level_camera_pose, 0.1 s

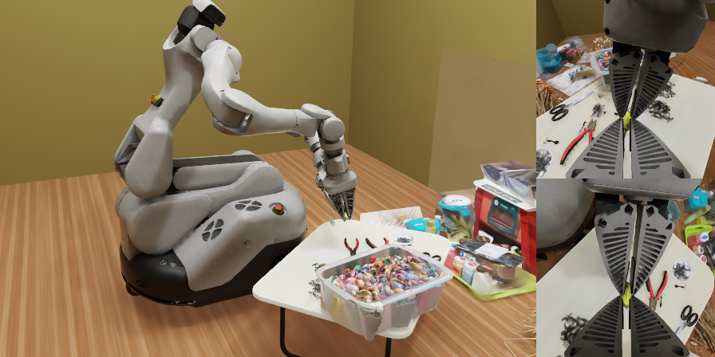R 251 763 1735, 22 96 19, 94 -26 21, 10. L 246 760 1764, 24 60 -77, -97 8 -24, 10. Base. Head -54 47. Camera 895, 0 34 94, 100 0 0
R563691684522596519594474521010 L561690691524560423403508476010 B500500500 E500500

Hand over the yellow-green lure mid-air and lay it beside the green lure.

R563691684522596519594474521024 L561690691524560424403508476004
